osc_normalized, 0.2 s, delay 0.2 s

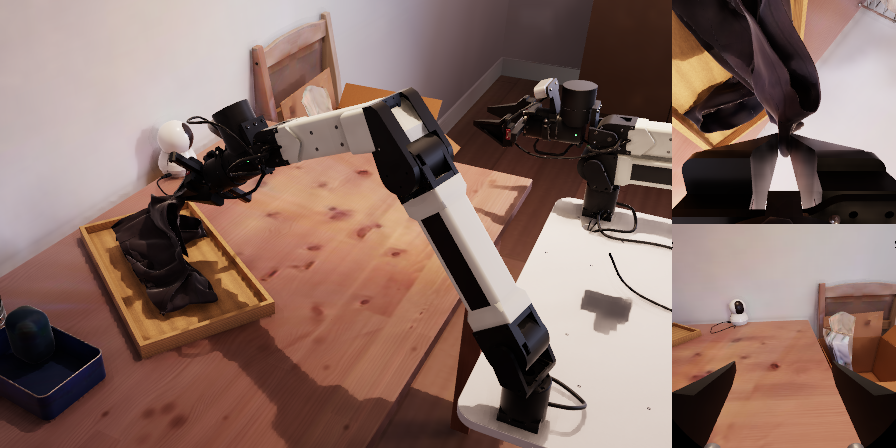R 245 -304 164, 100 -2 -6, -2 -100 -4, 88. L 623 196 135, 83 6 -56, 41 62 67, 9. Camera -82 1022 717, 38 -77 -52, -89 -45 1

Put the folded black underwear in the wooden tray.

[0.000, 0.000, 0.000, 0.000, 0.000, 0.000, -1.00, -0.033, -0.047, -0.083, 0.001, 0.001, 0.001, 1.00]
